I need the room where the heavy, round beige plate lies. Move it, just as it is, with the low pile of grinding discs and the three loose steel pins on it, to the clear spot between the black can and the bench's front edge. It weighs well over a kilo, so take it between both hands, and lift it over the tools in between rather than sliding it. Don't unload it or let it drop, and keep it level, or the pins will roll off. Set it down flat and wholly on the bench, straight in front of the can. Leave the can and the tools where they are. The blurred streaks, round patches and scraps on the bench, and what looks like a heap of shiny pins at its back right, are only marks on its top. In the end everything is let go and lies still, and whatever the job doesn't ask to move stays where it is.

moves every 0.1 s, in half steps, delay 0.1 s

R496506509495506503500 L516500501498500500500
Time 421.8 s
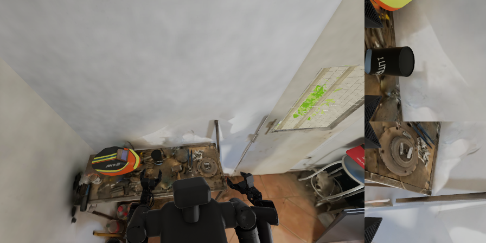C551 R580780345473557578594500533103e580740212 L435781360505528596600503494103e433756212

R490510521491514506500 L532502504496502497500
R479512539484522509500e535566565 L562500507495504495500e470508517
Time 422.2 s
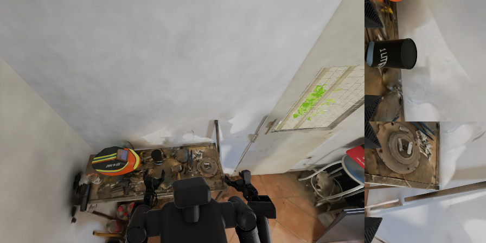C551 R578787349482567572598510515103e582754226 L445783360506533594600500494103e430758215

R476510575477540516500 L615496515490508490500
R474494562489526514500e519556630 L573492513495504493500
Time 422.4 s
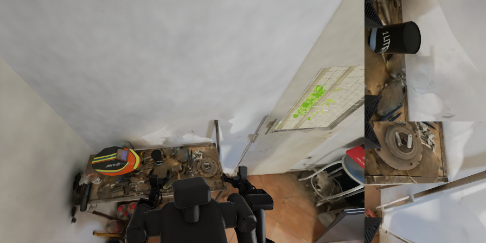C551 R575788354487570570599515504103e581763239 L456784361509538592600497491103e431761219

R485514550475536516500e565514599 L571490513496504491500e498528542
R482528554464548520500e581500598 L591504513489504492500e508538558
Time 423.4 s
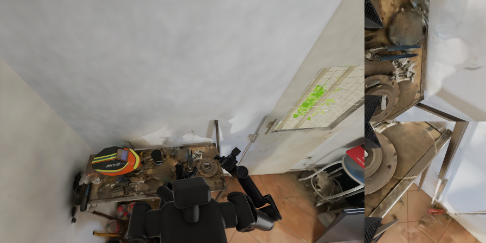C551 R565804372495597523559522423103e610753282 L510791365530559575594470486103e452776251

R503532519468542510500 L591522523475510483500
R497524516473536511500 L582530521473510481500
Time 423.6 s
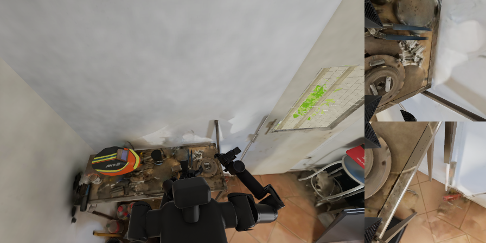C551 R566807374493599512545513412103e613749291 L520793366537564567591462486103e452777261

R496518511479530512500 L558530519475508481500e488498577
R501514508482526509500 L538530513476508485500e484496562
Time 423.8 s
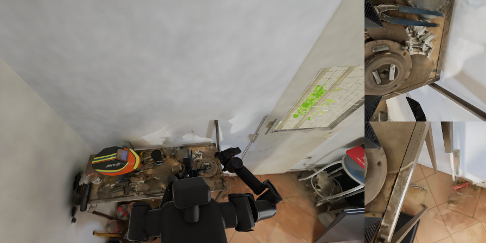C551 R565810375490599505534508406103e612748296 L527796368545567559587453487103e451777269

R499512504484520507500e501484529 L514528511481506490500
R501510504489514506500 L504520511485504491500
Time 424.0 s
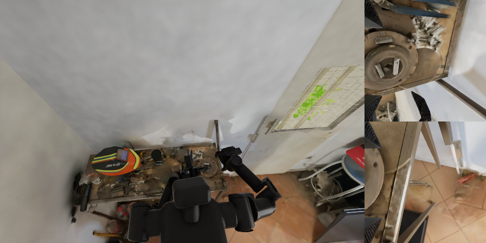C551 R565811374486599499527503404103e612747298 L530799368549569553585449489103e450776273

R505504505493510503500 L501514506491504494500
R500504502496506501500 L501508504495502495500e462496528
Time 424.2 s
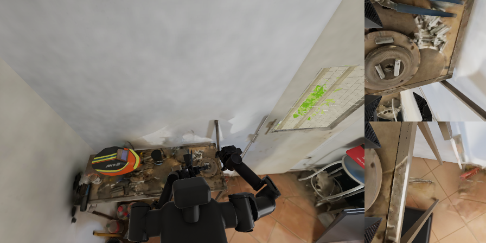C551 R566812375485599497523501403103e612746300 L530801369552570549583446489103e449776275

R496502501e510480512 Le461498521
Re513478508 L491508502
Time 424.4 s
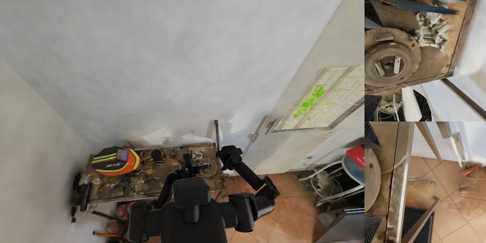C551 R564813375484599496522500402103e612745301 L530801369553570548582444490103e446776277

R506496501
hold
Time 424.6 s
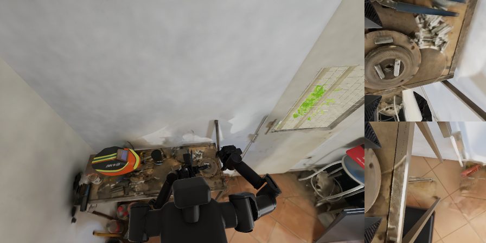C551 R565812375485599497522500402103e613744301 L530801369553570548583445489103e445776277

hold
hold
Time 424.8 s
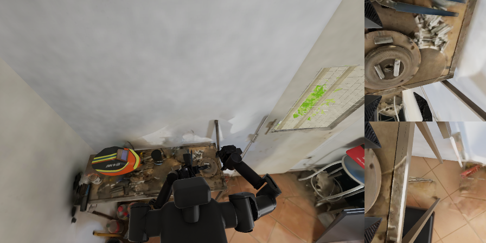C551 R565812375485599496522500402103e613744301 L530801369553570548583445490103e445776277

hold
hold
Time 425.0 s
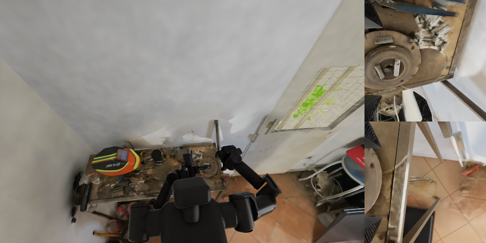C551 R565812375485599496522500402103e613744301 L530801369553570548583445490103e445776277

hold
hold
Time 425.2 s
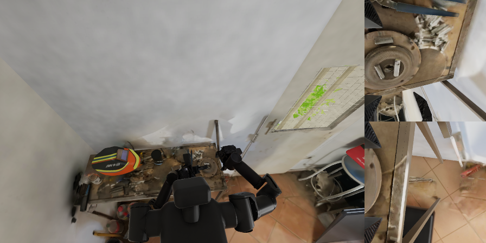C551 R565812375485599496522500402103e613744301 L530801369553570548583445490103e445776278

hold
R499514508 L501516506
R495528513 L504532513
R490542512 L503546515e472494521
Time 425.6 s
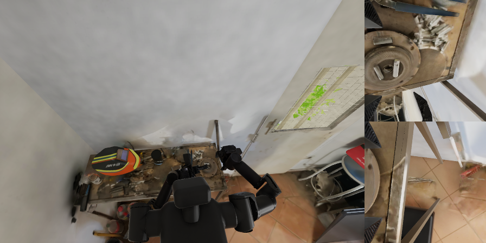C551 R565814376485599497522500402103e612745302 L530804370553570548583444490103e444775278

R488548510e493496517 L506548513e465494526
R486540501e499488516 L504542509
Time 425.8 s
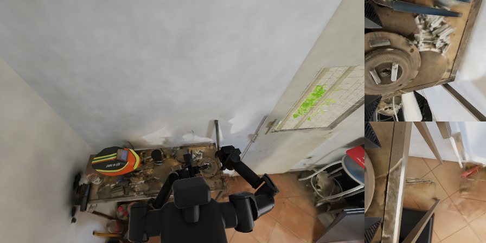C551 R563819377484599497522500402103e611745303 L531809372553570548582444490103e442775280

R492526499 L511530504
R486516497 L520516504
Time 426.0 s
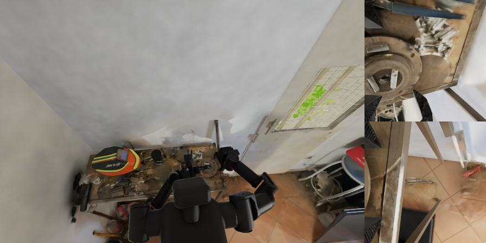C551 R563822377485599497522500402103e611744305 L532812372553570548583445490103e441775281

R480512496 L522508502e489492526
R474506495e500492512 L525502498e482490531
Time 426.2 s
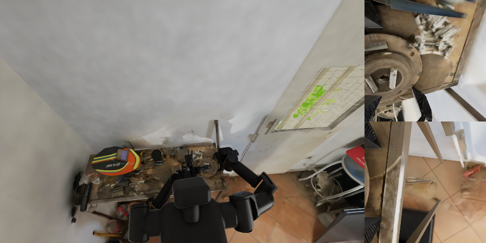C551 R561823377485599496522500402103e610744305 L535812373553569549582443491104e441774283

R470502495499498504500e501488514 L519500497502504500500
R469498492499494506500 L525492495501506496500
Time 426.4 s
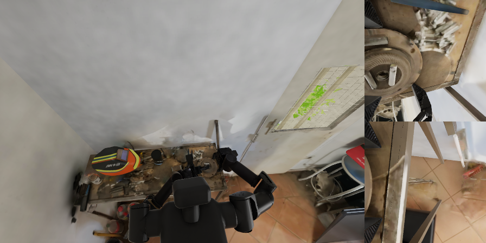C551 R560824377485599497521500402104e610744306 L535813373552570549583445490105e439773285

R461498493499494508500 L533486488499506492500
R455498492499492508500 L539480485500508490500e490492519
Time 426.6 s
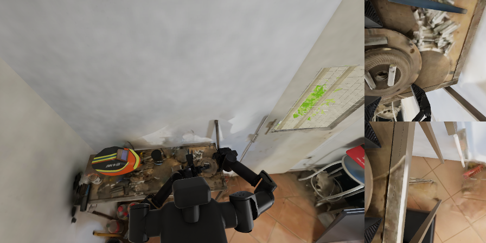C551 R560824377485599497521500402104e610743307 L535813374552570549583445490105e439773286

R449496491498492510500 L544474484500508488500e488492522
R449490493498492510500e495494513 L542468481502510490500
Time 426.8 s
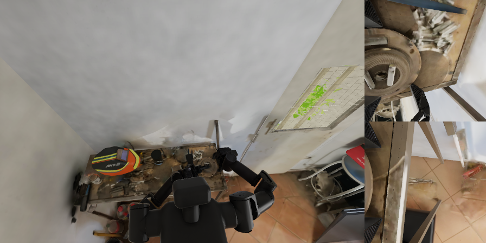C551 R560824377485599497521500402104e610743307 L535812374553569549582444490105e437772288

R449482493498490510500e497490514 L544460484502510490500
R453468491499490508500 L546446480502510488500
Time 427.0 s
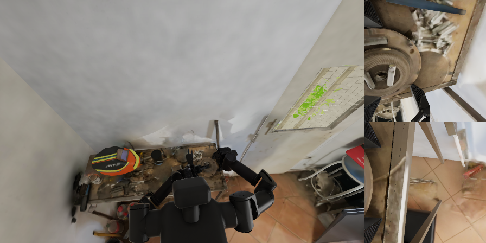C551 R560823377485599496521499402104e611742308 L535813374552570549583445490105e436772289

R455456492501492508500 L546432482502508488500e494490521
R454450494500492510500 L546422484503508486500e491488527
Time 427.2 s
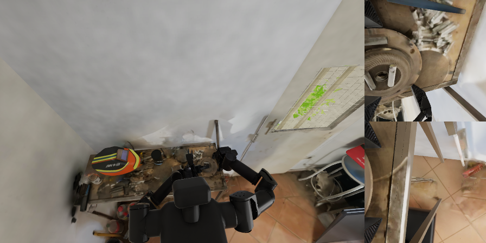C551 R560820377486599496521499402104e611741308 L535810374552570549583445492105e435771290

R456450494500492510500 L546422484504510489500
R456458494501490508500 L544430482504510489500
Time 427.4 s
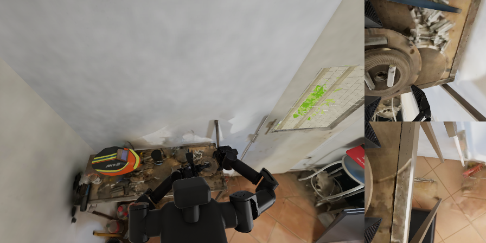C551 R560816377485599496521499402104e612739308 L535806374552570549583445491105e434770292

R458466494501490508500 L546440482504510489500
R458478494501492508500 L546450482503510486500
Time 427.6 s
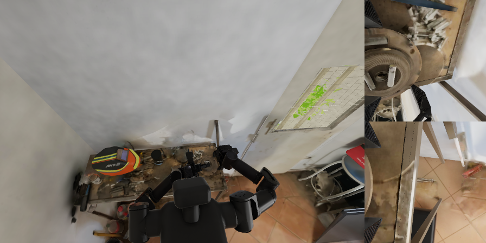C551 R560814377486599496521499402104e612739308 L535804374552570549583445491105e434770293

R457484492501492508500e499494508 L546458482503510486500e500494512
R457488492500492510500e499494508 L544462482503510486500e500494512
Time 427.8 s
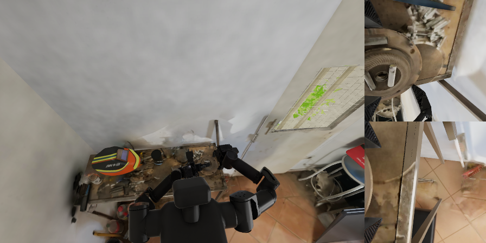C551 R560813377486599496521499402104e613738309 L535803374552570549583445491105e434770293

R457488492501492508500 L544462482502510488500
R459490492501492508500 L546462480502510488500
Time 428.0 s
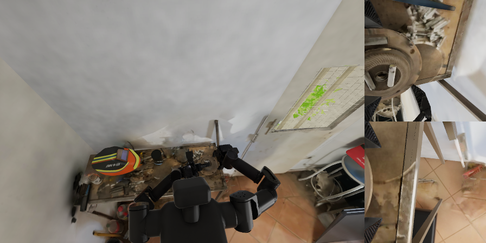C551 R560813377485599496521499402104e613737309 L535803374552570549583445490105e433769294

R459490492499490508500 L546464480502510488500
R459492492499490508500 L546464480502508488500
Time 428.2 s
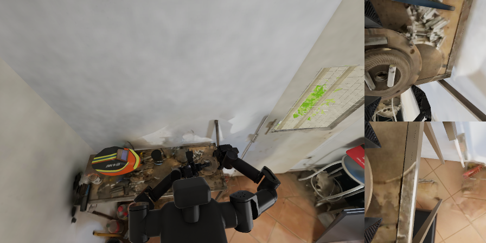C551 R560813377485599496521499402104e613737309 L535803374552570549583445490105e433769294

R459492490499492508500 L546464480503508486500
R457492490501492508500 L544464482503508486500
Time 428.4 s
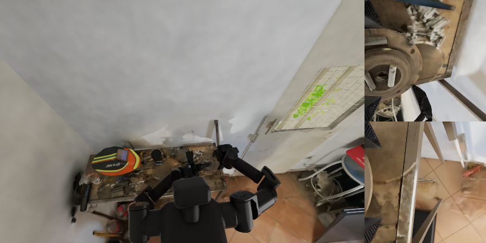C551 R560813377485599496521499402104e613737309 L535803374552570549583445490105e433769294

R457492490501492508500 L544464482502510488500
R452484487501490508500 L539456479502508488500
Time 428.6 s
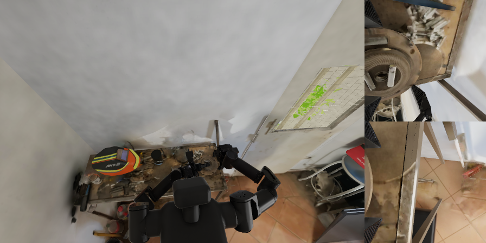C551 R560813377485599496521499402104e613737309 L535803374552570549583445490105e433769294

R446476484498490510500 L531448477502506488500
R437474478498490510500 L519446473500506488500
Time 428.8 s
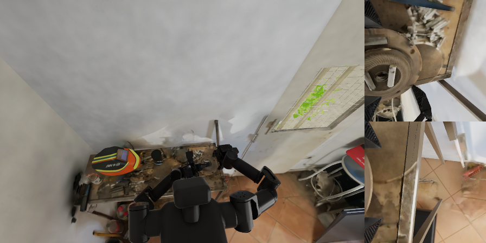C551 R559812377485599496521499402104e613737309 L534802374551571549583446491105e432769294

R431476477498490510500 L511450472500504488500e480496500
R420482471500490510500 L500458469498502487500e469496492
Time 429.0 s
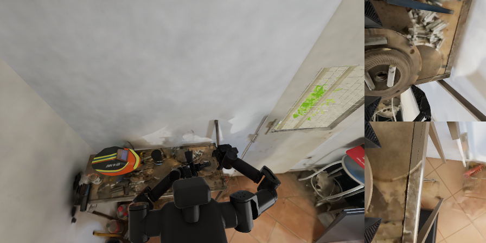C551 R556810375485599495521499402104e613737309 L531799372551571549583445493105e430769293

R410486467500490510500 L490464466498502489500
R401490463498488510500e478512520 L481470462498500489500
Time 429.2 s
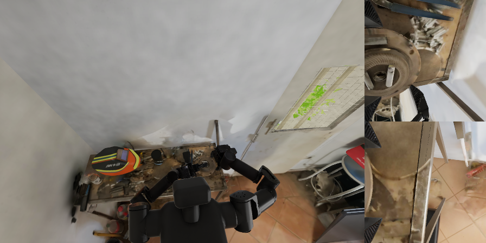C551 R552809373484599496521499402104e612738310 L527798371550571549583445495105e426769292

R397490463498488512500e473512524 L475474461496500489500
R395488462500488512500 L470474462496500489500
